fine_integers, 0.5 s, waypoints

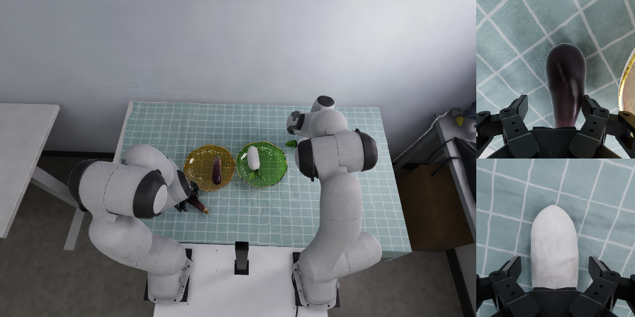R 598 -324 29, 0 0 -100, -97 -24 0, 83. L 262 239 27, -14 -21 -97, 82 -57 0, 67. Camera -133 -1 1255, 46 2 -89, 3 -100 -1
59754,-32372,2938,-24739,19341,5,8328,26224,23882,2705,26561,13966,-3393,6682

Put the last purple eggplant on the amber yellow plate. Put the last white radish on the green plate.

59805,-32395,2967,-24724,19323,-9,1935,26277,23872,2828,26568,13961,-3374,482
